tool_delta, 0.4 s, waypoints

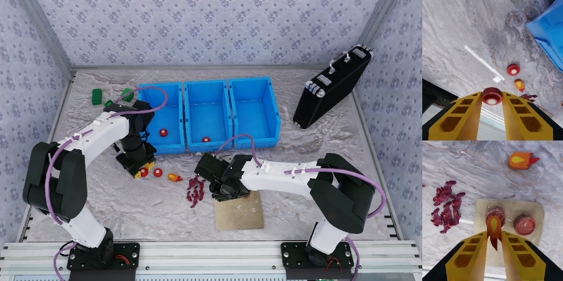R 49 885 350, -3 97 25, 98 -2 20, 21. L -213 847 401, 4 99 -15, 72 8 69, 29. Camera 934, 0 86 52, 100 0 0

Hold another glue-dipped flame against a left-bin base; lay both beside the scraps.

R489500506502499498479 L490504507491498491472
